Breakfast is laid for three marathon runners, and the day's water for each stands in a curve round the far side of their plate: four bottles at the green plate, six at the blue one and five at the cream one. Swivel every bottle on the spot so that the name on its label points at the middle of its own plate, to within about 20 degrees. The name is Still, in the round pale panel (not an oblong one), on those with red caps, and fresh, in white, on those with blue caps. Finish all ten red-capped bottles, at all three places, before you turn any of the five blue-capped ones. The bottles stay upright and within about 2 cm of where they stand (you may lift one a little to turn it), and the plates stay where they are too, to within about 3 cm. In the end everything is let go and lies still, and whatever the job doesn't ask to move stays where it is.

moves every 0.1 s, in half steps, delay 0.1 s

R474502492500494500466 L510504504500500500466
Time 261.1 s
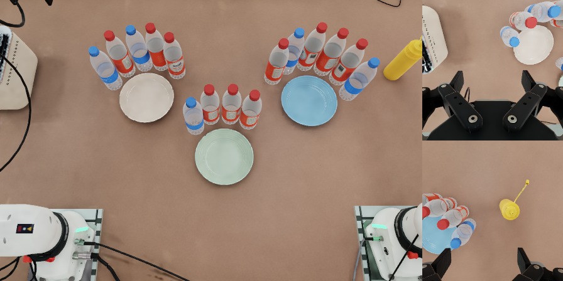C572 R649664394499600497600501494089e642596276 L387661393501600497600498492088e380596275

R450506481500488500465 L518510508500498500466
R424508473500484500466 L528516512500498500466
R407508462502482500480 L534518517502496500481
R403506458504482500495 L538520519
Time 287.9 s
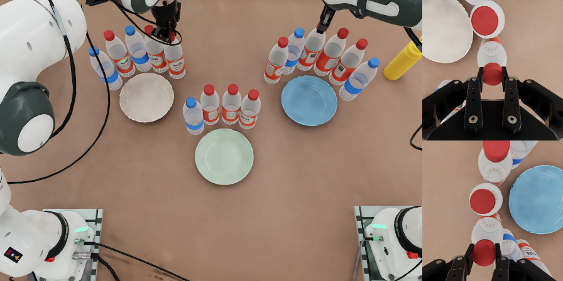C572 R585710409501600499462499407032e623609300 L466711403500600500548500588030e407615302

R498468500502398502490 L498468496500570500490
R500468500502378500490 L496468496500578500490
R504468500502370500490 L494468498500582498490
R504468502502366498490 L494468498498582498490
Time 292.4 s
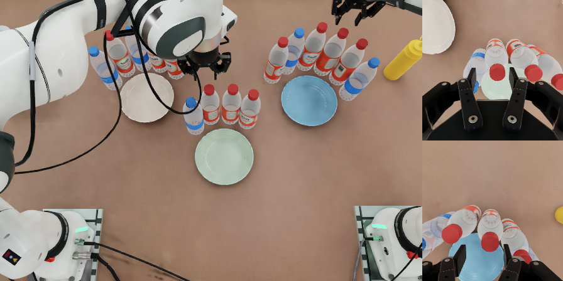C572 R600698403501600499599498488054e633603292 L494699360500600499600500502054e405603284

R508526490502498504500 L508524478502492500500
R508526490 L508524478502492500500
R506526488500498504500 L508524478502492500500
R506526488 L506522480502492500500
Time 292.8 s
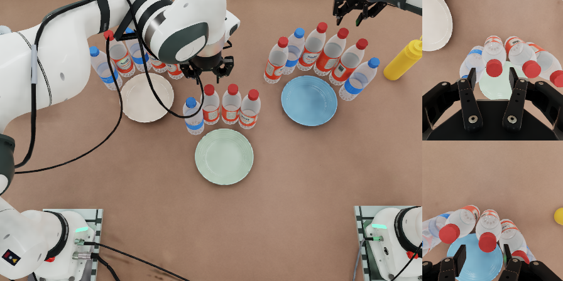C572 R601699403501600500599499489054e633602291 L495700358500600499600500503054e406603284

R502526488 L504520484502494500500
R500526490 L500520490502494500500
R500526490 L498518494500494500500
R500526490 L496520494500494500500
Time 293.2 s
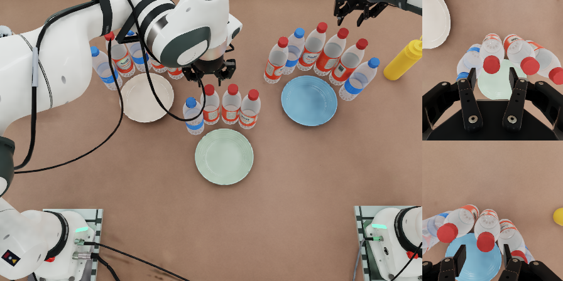C572 R602699403501600500599498490054e633602291 L496701356500600500600500503054e406603283

R498522490 L496520496500494500500
R496514492 L496520496500494500500
R494504496 L498516496
R494498498 L498512498
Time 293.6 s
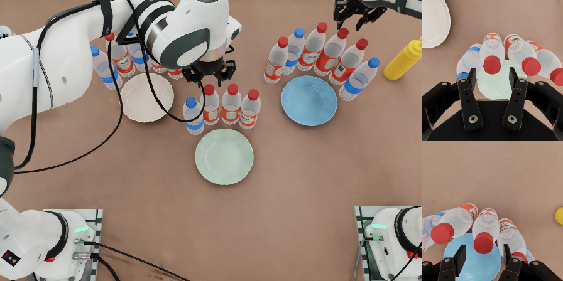C572 R602702402501600499599499490054e633602291 L496702356500600499600500504054e406603283

R494496500 L500504500
R496496500
hold
hold
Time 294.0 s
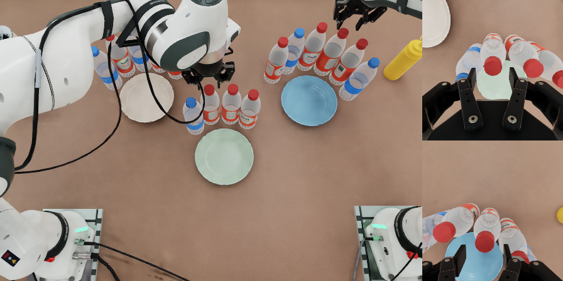C572 R602702402500600500599500489054e633602290 L496703355500600500600500506054e406603283

hold
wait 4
R500524500 L500522496
R500546500 L496544494
R500554500 L498552496
